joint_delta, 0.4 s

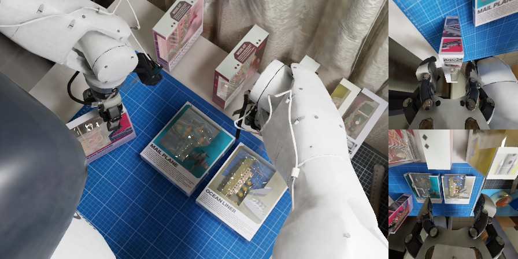R joints 36 -78 -55 -79 68 33 44, 490 -136 190, 9 0 -100, 0 -100 0, 105. L joints -37 -63 50 -106 -46 26 -55, 325 179 177, -18 7 -98, -39 -92 1, 63. Camera 154 -188 1092, 26 20 -94, 60 -80 0

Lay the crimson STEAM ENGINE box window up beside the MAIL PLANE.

R500500500500500500500501 L544504492501522519518493
